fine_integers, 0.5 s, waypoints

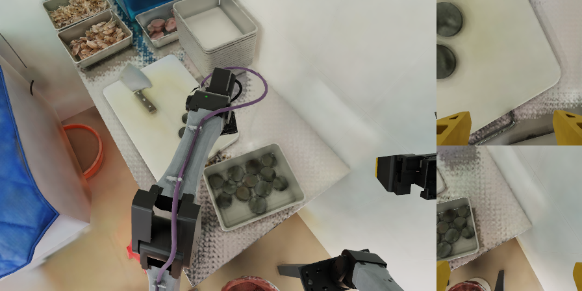R 176 -279 357, 63 -14 -76, -15 -99 5, 93. L 451 10 120, 35 -9 -93, -8 -99 6, 60. Camera 93 85 750, 43 -10 -90, -22 -97 0
17601,-27941,35749,28483,-1918,10391,9300,45080,1049,12041,30144,-1101,5580,6021

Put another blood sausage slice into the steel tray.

17583,-27946,35723,28492,-1942,10361,9300,50916,9788,10163,30605,-3849,4223,6102
